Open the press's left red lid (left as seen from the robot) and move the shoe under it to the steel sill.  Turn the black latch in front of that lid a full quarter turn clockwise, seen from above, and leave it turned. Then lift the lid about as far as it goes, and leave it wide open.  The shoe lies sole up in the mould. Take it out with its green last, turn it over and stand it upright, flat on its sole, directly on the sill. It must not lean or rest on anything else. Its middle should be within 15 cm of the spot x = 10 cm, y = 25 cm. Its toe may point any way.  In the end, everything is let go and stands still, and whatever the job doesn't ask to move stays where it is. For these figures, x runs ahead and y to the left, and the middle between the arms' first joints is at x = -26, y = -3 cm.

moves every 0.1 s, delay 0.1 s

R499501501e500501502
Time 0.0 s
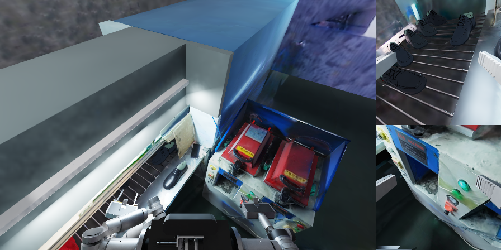C547 R604775343501562578600498500092e618754219 L403773350502535594595530487092e462734306

R493504504499501503500e498506507
R489508507498502505500e497511515
R484511511497502507500e496515522
R479513514496502508500e494519530
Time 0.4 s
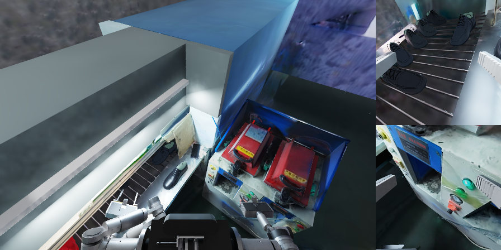C547 R600779345499565576600504497092e617758225 L403773350502535594595530487092e462734306

R475514516495502508500e493520537
R471513519494503508500e493521544
R469512522494503508500e492520550
R469509523494503507500e492516554
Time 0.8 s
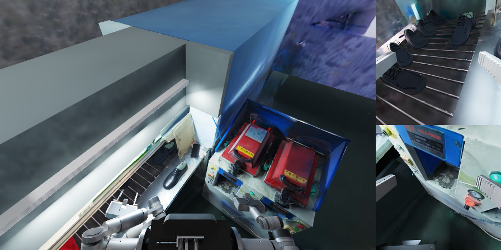C547 R589785352495571570598515492092e614766242 L403773350502535594595530487092e462734306

R469506524494504505500e492513560
R472501525494504502500e491508565
R477496526494505500500e491503568
R482491527496507498500e491497568
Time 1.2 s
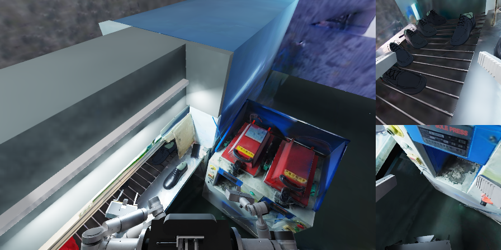C547 R580787360496577564597519484092e611769264 L403773350502535594595530487092e462734306

R489486526497508496500e492491565
R495481526499510494500e493485565
R501476525501511493500e493480561
R507472523502512492500e493476557
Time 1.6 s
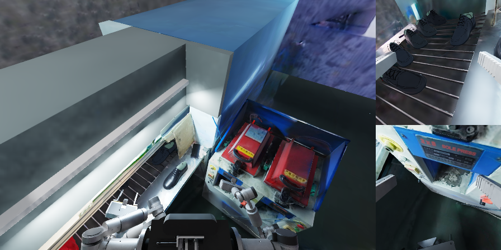C547 R577780372512579560594510467092e608764294 L403773350502535594595530487092e462734306

R510468522503513491500e493473553
R512467519505513491500e494472547
R513467516506513493500e495473539
R513469513506512494500e496475532
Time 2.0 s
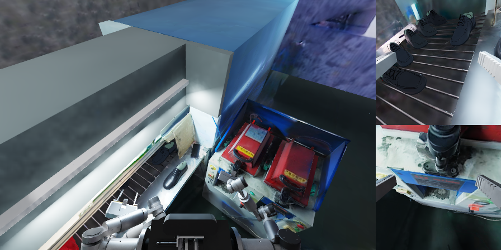C547 R582769378532574559587502451092e606755312 L403773350502535594595530487092e462734306

R510473510506510495500e496479524
R507480507504507496500e497484517
R504488504502504498500e499490510
R501495502e500496504
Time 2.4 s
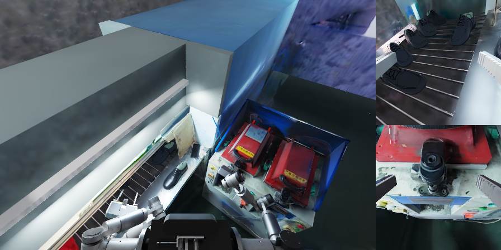C547 R586759382545568559579500439092e605747321 L403773350502535594595530487092e462734306

R499499501
hold
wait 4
R501499504499500501500e499499501
R507498513495501503500e495498502
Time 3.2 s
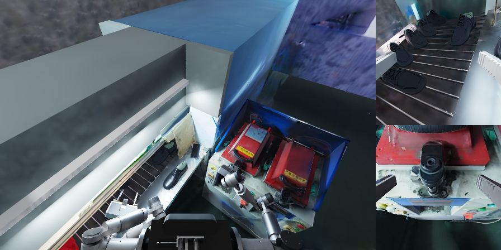C547 R587759382545568558579500439092e604746322 L403773350502535594595530487092e462734306

R514499521489502507500e489497504
R517503523486502511500e486495505
R515509519486500512500e487495504
R512513514487498511500e489495504
